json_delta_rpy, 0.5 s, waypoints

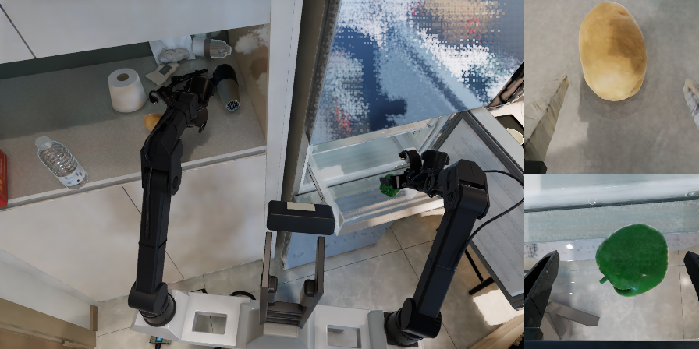R 480 -381 169, 63 22 -74, 29 -96 -3, 101. L 479 373 380, 41 66 -63, 86 -51 1, 92. Camera -172 42 1098, 56 4 -83, 8 -100 1

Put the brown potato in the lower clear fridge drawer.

{"right": {"position": {"x": -58.4, "y": 83.3, "z": 79.5}, "rotation": {"roll": 14.3, "pitch": 0.2, "yaw": 10.9}}, "left": {"position": {"x": 14.6, "y": 43.8, "z": -27.0}, "rotation": {"roll": 1.2, "pitch": -0.1, "yaw": 1.7}}}
